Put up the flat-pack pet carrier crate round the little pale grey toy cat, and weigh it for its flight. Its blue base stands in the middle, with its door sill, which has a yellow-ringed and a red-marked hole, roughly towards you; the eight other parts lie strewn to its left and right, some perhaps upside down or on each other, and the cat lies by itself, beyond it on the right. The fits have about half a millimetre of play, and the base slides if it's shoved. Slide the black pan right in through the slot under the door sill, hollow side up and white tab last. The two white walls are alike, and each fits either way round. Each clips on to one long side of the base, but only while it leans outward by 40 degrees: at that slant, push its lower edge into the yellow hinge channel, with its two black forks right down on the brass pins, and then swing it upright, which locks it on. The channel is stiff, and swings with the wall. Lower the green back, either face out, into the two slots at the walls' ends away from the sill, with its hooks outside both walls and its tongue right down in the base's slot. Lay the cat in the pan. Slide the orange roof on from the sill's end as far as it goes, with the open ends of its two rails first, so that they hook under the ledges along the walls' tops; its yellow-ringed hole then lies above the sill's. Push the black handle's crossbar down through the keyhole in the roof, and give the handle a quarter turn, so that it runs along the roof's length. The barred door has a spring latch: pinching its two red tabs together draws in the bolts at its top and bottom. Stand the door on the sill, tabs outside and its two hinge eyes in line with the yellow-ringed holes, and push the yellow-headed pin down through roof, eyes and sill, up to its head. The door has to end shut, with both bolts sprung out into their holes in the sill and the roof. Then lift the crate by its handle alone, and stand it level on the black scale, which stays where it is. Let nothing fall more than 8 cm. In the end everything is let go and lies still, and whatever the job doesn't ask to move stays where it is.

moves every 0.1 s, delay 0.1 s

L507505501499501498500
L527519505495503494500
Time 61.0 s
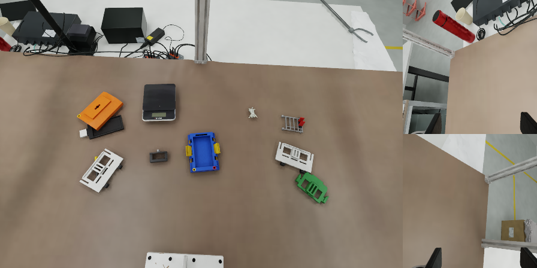C567 R721613350560570539574433507087 L288615366443565551574567498088

L558538508490507488500
L596559509484511481500
L632577505478515474500
L613564502481512478500
L634569493478514475500
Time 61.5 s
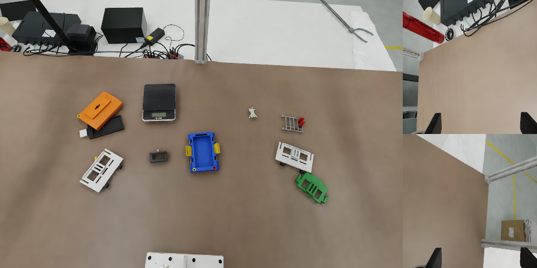C567 R721613350560570539574433507087 L308628368457577546582555485088

L601549492483510481500
L624555483479512477500
L595540485484509483500
L619544475479511479500
L634544465476513477500
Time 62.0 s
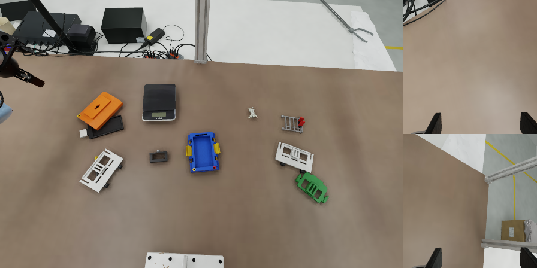C567 R721613350560570539574433507087 L342645365481593533589530466088

L610534469480511481500
L614531463479511480500
L603524463481510482500
L586518468484508485500
L562512476489505490500
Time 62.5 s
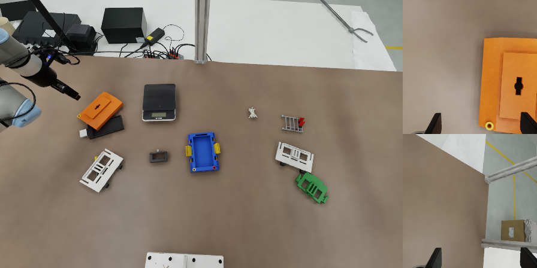C567 R721613350560570539574433507087 L376656356504599513588502452088

L538506485493503494500
L521503492496502497500
L510501496
L505501498
L503501499
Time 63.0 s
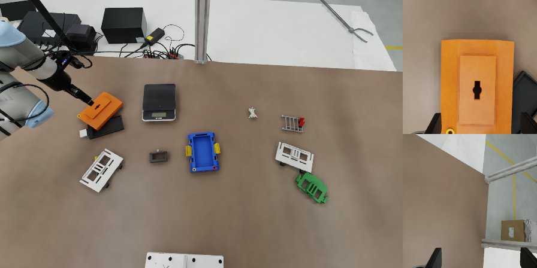C567 R721613350560570539574433507087 L388658351511599505586493449088

L502501499
hold
hold
L502506501501500499483
L502512502501500499483
L503517503501501499483
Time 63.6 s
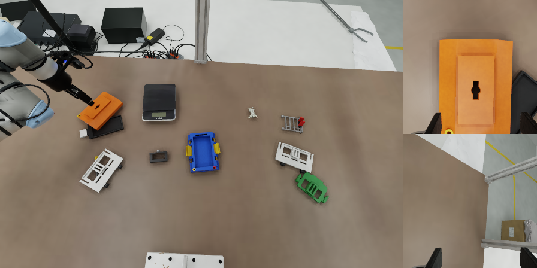C567 R721613350560570539574433507087 L389658351512599505586492449088

L503520503
L503522504
L503523504501501499500
L503523504
L503523504502501499500
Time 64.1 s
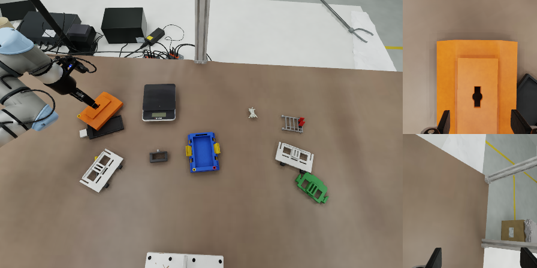C567 R721613350560570539574433507087 L389664352513599506585492448071

L503521503
L503519503
L503518502
L503517502
L503514501
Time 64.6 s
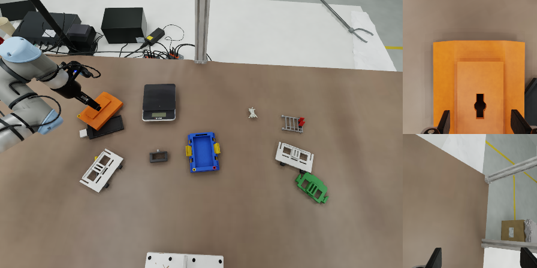C567 R721613350560570539574433507087 L390670353513599507585492447071

L503511501
L502508501
L502506501
L501504500500500500460
L501502500500500500460
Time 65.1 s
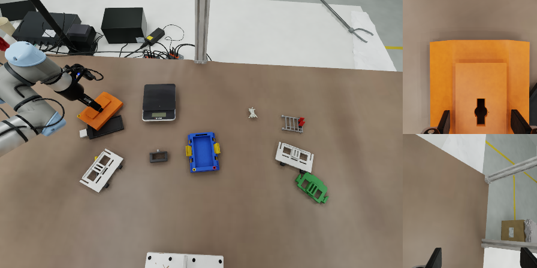C567 R721613350560570539574433507087 L390674353513599507585492447071

L501501500500500500460
hold
L501500500500500500460
L501500500500500500460
L501500500500500500460
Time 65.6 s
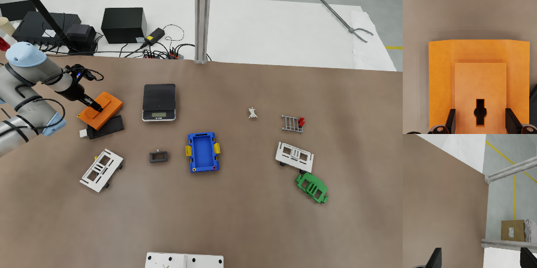C567 R721613350560570539574433507087 L390674353513599507585492447058

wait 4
L500500503
L500499506
L500498509
L499497511
L499497509
L498491507
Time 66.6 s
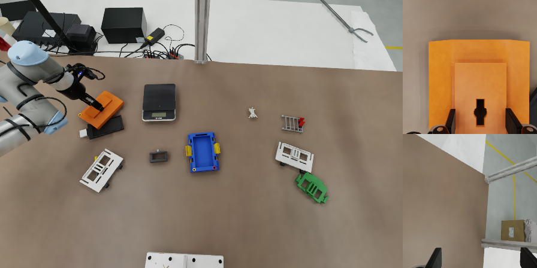C567 R721613350560570539574433507087 L391674354513599507585492447058

L498486505
L498485504
L499481503
L498479502
L497481501
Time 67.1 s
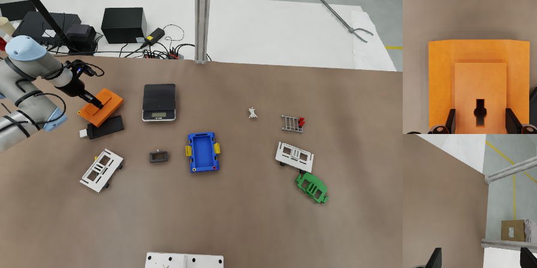C567 R721613350560570539574433507087 L391671356513599507585492447058

L497486501
L497490501
L497494501
L497497501
L497498501
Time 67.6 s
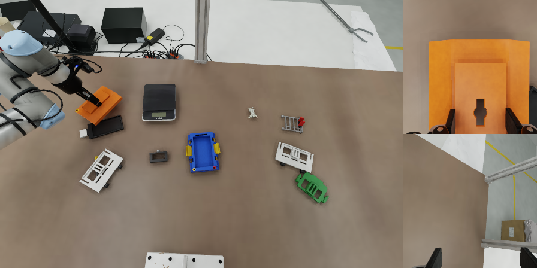C567 R721613350560570539574433507087 L391667356513599507585492447058

L497498501
L497498501
L497498501
L497498501
L497499501
L497499501
L498499500
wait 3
L506499497500501500490
L524497487502503500490
L550493471503505501490
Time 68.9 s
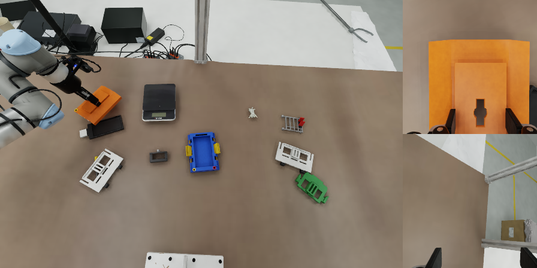C567 R721613350560570539574433507087 L391666356513599507585492447058

L579488451506507501490
L602480431508509500490
L585482440506507500490
L591474428507508498490
L590466420507508497490
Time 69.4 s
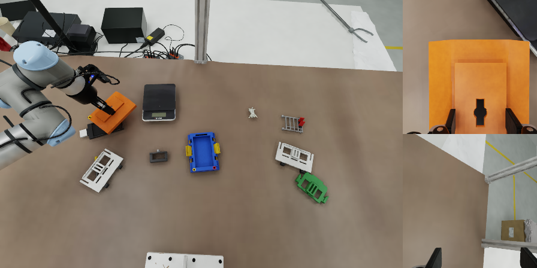C567 R721613350560570539574433507087 L413662342514598512581496441058

L570471435506506497490
L569465430506506496490
L560465434506505496490
L549469444505504497490
L534477459503503497490
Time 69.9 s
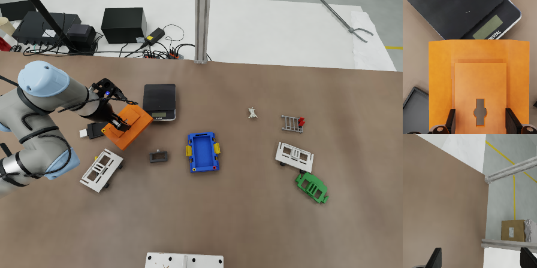C567 R721613350560570539574433507087 L435653322518597517577498436058

L520486474502502498490
L511493486
L506497493
L503500496
L502500498
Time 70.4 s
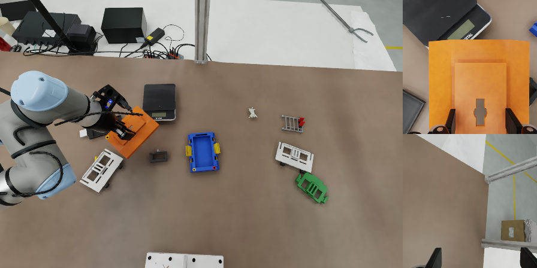C567 R721613350560570539574433507087 L442648314520596519575498434058

L501501498
L501501499
L501501499
L501501499
L501501499
L501501499
L501501499
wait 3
L504508487499498501490
L514526452496496503490
L524546405493492506490
L530560359491489508490
L524550377493491507490
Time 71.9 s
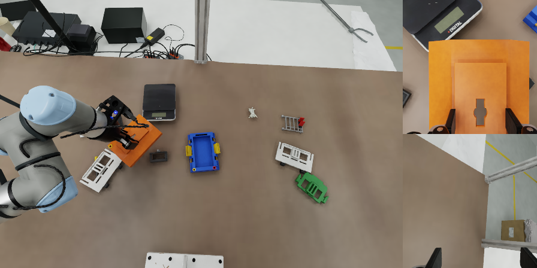C567 R721613350560570539574433507087 L445654303517597517577497436058

L521547360493490508490
L513531398496493505490
L509527393496493505490
L506519410497494504490
L503513433498496503490
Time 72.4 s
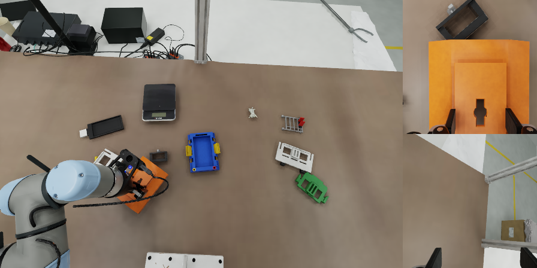C567 R721613350560570539574433507087 L451667266509599512583499444058

L502507457499497502490
L501503477
L500501489
L500500495
L500499498
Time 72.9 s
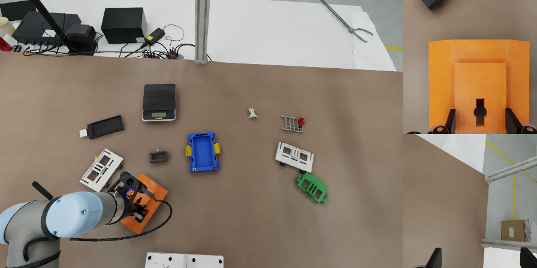C567 R721613350560570539574433507087 L452670253507599511585500447058

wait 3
L500504500
L500508500
L500512500
L499516501
L500514501
L500512501
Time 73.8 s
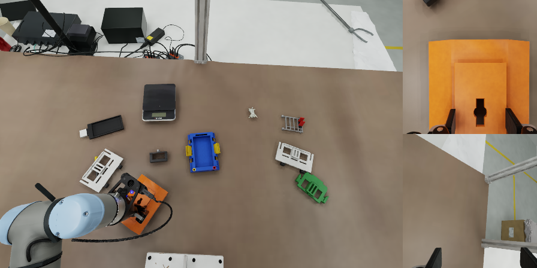C567 R721613350560570539574433507087 L452672252507599511585500447058

L500509500
L501507500
L501505500500500500514
L501503500500500500513
L500496500500500500513
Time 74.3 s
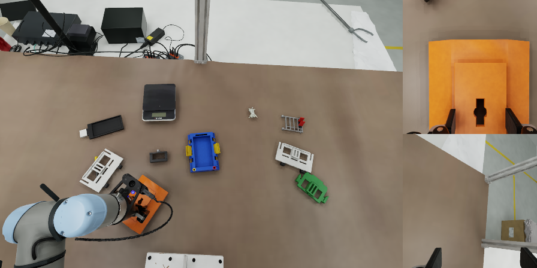C567 R721613350560570539574433507087 L452675252507599511585500447058

L500489499500500500513
L499483498500500500510
L499483498
L499481499
L499480499
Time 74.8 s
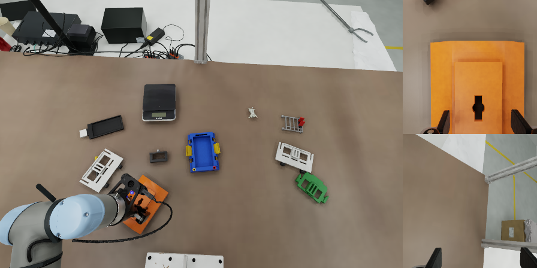C567 R721613350560570539574433507087 L452672252507599511585500447071

L499482500
L499481500
L499480501
L499482501
L499486501
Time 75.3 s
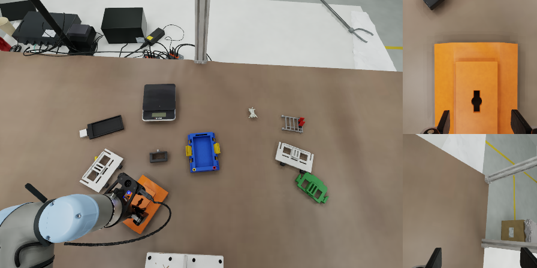C567 R721613350560570539574433507087 L452666252507599511585500447071

L499491501
L499495501
L499498501
hold
hold
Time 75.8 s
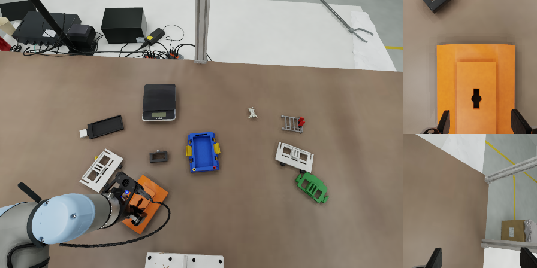C567 R721613350560570539574433507087 L452663252507599511585500447071

hold
L498501503500499500500
L493503509499495501500
L487506518499488502500
L478509529499480504500
L468512540499471505500
L460514550500463506500
L451514559500455507500
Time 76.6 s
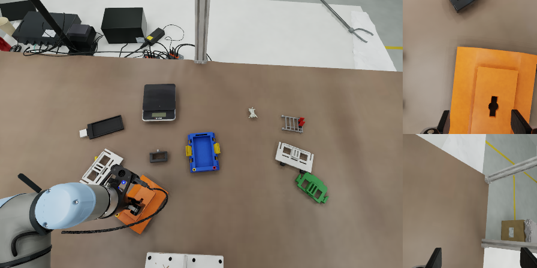C567 R721613350560570539574433507087 L447665258502599511592502460071

L443514566501449508500
L436512571502444508500
L430510573503440508500
L426507574504438508500
L423504572505437508500
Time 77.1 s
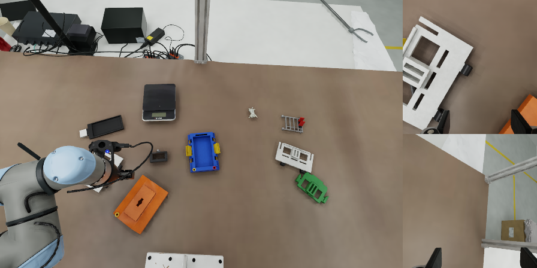C567 R721613350560570539574433507087 L429669278489599509599510512071

L423500569505437508500
L424497564506439507500
L428495558506443507500
L434494550506448506500
L443493542506455505500
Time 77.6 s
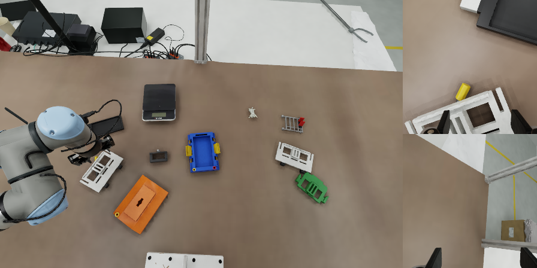C567 R721613350560570539574433507087 L406669298477597503571515569071

L453494533505463504500
L466495524504473503500
L478497516502483502500
L488498509501490501500
L494499505501495500500
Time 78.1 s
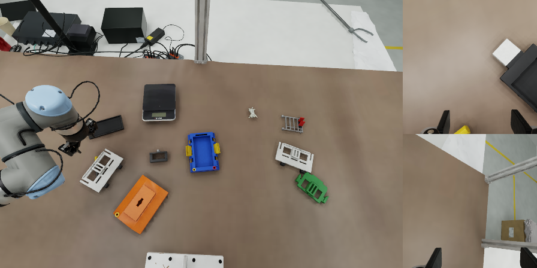C567 R721613350560570539574433507087 L393668307472596499541513590071

L498500503
hold
hold
hold
hold
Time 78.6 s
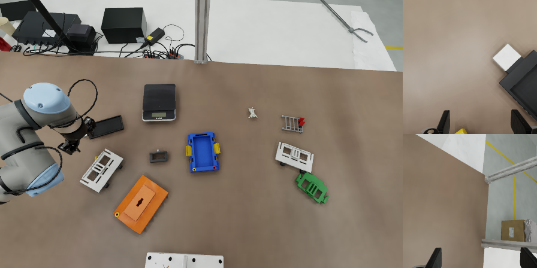C567 R721613350560570539574433507087 L392667308473596498538512592071

L498500502500497500500
L494500508501491500500
L490500515503481500500
L485499524505470500500
L481499532507461501500
L478497537508454501500
L476496540508451501500
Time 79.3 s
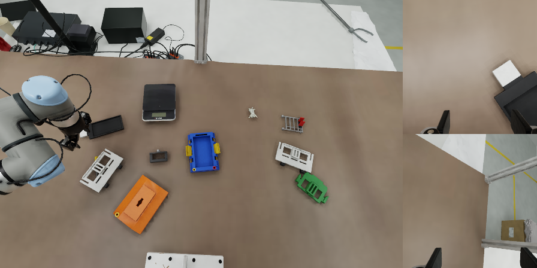C567 R721613350560570539574433507087 L388668313473596496516509598071

L476495539508452501500
L478495534507458500500
L483495526506467500500
L489496518504478500500
L495497511502487500500
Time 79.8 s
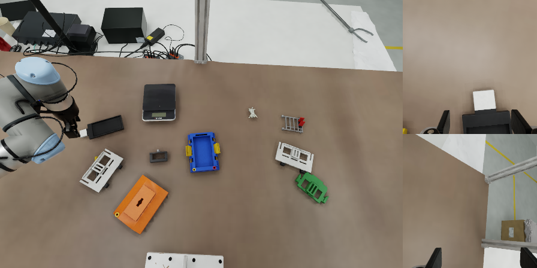C567 R721613350560570539574433507087 L381666323475596491471501596071

L498498506501494500500
L500499503
hold
hold
hold
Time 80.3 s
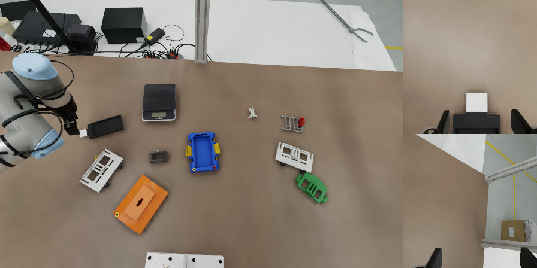C567 R721613350560570539574433507087 L380666325476597490463500593071

hold
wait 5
L499506499500500500481
L499512499500500500481
L498518499500501500481
L498518498
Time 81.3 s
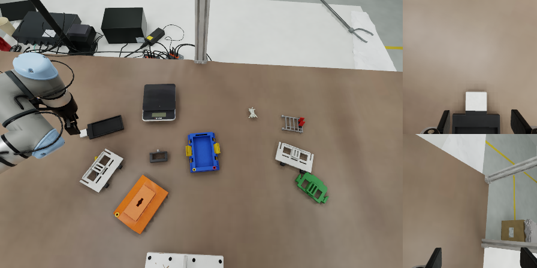C567 R721613350560570539574433507087 L380667325476597491463500593064

L498521497
L498522497
L497524497
L497521497
L497520497
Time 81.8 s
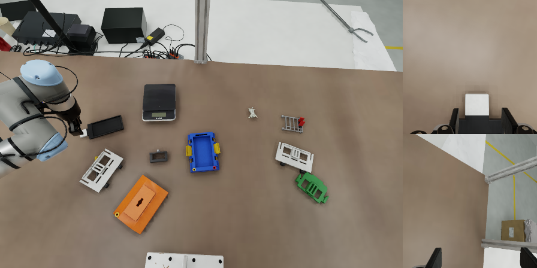C567 R721613350560570539574433507087 L380673325476597491464500593052

L497518497
L496518497
L496518497
L496514497
L497511497
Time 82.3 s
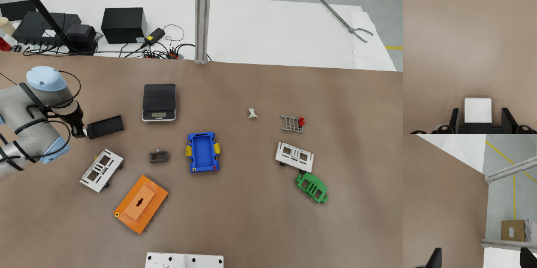C567 R721613350560570539574433507087 L379678325476597491464500593052

L497509497
L498507497
L498507498
L498505498500501500460
L499504498500501500460
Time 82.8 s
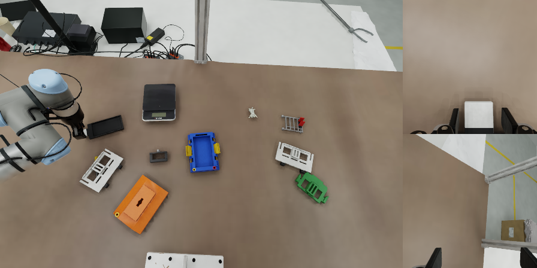C567 R721613350560570539574433507087 L378680325476597491464500593052

L499503498500501500460
L499502498
L499502498500500500463
L498499497500500500467
L499499497500500500467
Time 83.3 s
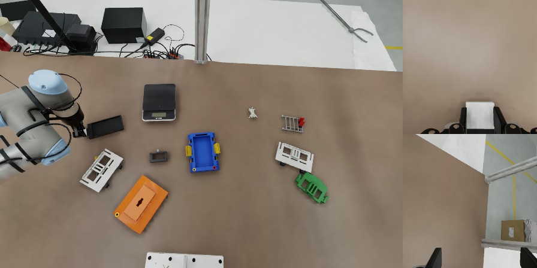C567 R721613350560570539574433507087 L378680325476597491465500594034

L499499497500500500467
L500499498
hold
hold
hold
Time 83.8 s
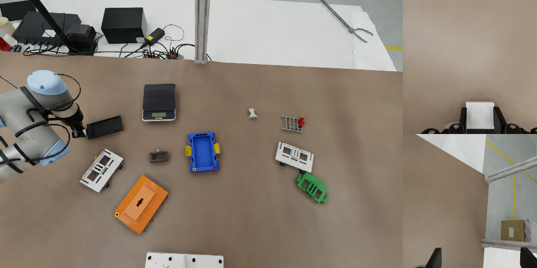C567 R721613350560570539574433507087 L378680324476597491465500594034

L500495500
L500489500
L500486500
L499482501
L499479501
L499480502
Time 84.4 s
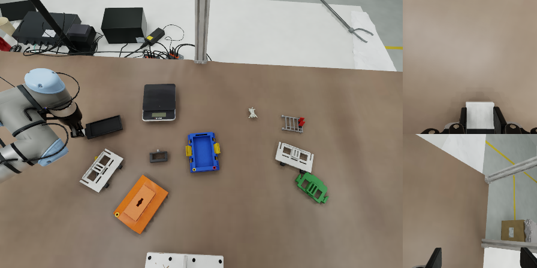C567 R721613350560570539574433507087 L378677323476597491465500594034

L499484502
L499489502
L499494501
L499497501
L499498501
